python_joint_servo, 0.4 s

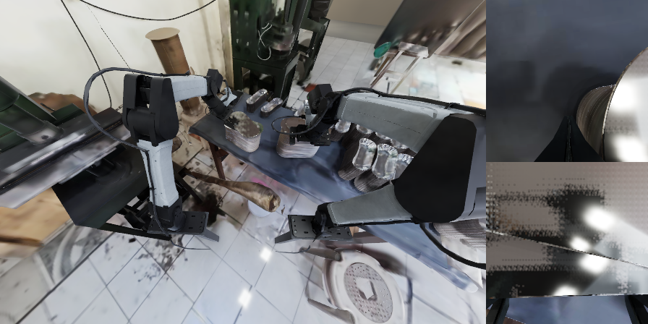R joints 8 83 61 -50 4 11, 309 -228 106, 30 -3 -95, -6 -100 1, 98. L joints -13 121 99 -43 11 24, 487 114 82, 36 -27 -89, -63 -78 -1, 0. Camera -84 4 545, 55 4 -83, 4 -100 -2
right.servo_j([0.135, 1.456, 1.059, -0.873, 0.066, 0.184])
right.gripper.move(0.098)
left.servo_j([-0.227, 2.119, 1.724, -0.744, 0.187, 0.410])
left.gripper.move(0.000)

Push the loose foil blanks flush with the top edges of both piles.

right.servo_j([0.136, 1.413, 1.069, -0.913, 0.073, 0.183])
left.servo_j([-0.220, 2.230, 1.932, -0.840, 0.253, 0.429])
